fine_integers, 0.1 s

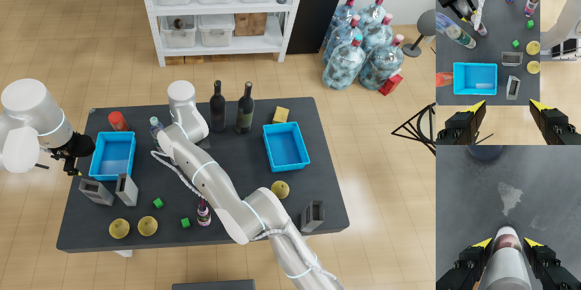R 751 98 57, 0 1 -100, -86 -51 0, 52. L 552 447 316, 0 0 -100, -100 -1 0, 70. Camera 95 -17 1204, 50 -2 -87, -4 -100 0
75101,9775,5689,-27236,15531,24,5155,55180,44715,31609,22313,-22106,-96,6962

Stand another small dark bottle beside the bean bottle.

75073,9745,6733,-27171,15658,34,6954,55181,44719,31606,22338,-22090,-82,7018
